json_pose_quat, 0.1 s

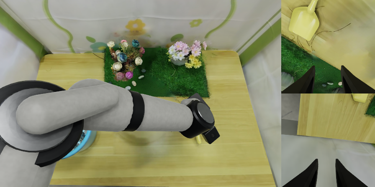R 190 -330 362, 14 0 -99, 96 25 14, 26. L 350 -108 141, 15 2 -99, -60 80 -7, 39. Camera 219 35 731, 33 2 -95, 1 -100 -2
{"right": {"position": [0.190, -0.330, 0.362], "rotation": [0.058, 0.610, 0.789, 0.044], "gripper": 0.026}, "left": {"position": [0.350, -0.108, 0.141], "rotation": [0.072, -0.319, 0.945, -0.015], "gripper": 0.039}}

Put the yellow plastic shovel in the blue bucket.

{"right": {"rotation": [0.057, 0.610, 0.789, 0.044]}, "left": {"position": [0.336, -0.126, 0.134], "rotation": [0.078, -0.268, 0.960, -0.013]}}
